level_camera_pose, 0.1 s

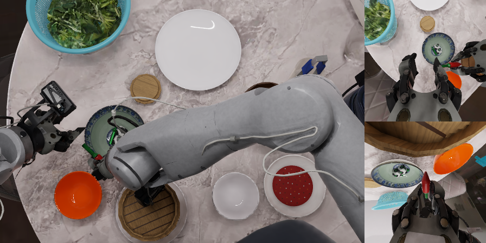R -183 1041 139, -43 90 9, -64 -23 -74, 19. L -242 982 221, 48 74 47, 67 3 -74, 40. Camera 1153, 0 98 22, 100 0 0
R454760285457590509436477426019 L439746305548574547567503426040

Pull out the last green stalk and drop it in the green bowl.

R460758295452585519452493412005 L441745306548577542557509418040
